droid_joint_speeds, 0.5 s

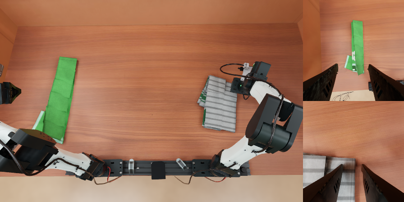R joints -23 107 59 -17 -5 -9, 376 -396 25, 41 -9 -91, -24 -97 -1, 44. L joints 55 105 119 -90 23 57, 257 513 288, 45 -4 -89, -7 -100 1, 63. Camera 12 12 890, 32 1 -95, 0 -100 -1

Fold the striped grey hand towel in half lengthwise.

[-0.01, 0.00, 0.01, -0.02, 0.00, 0.01, 0.53, 0.00, 0.00, 0.00, 0.00, 0.00, 0.00, 0.32]
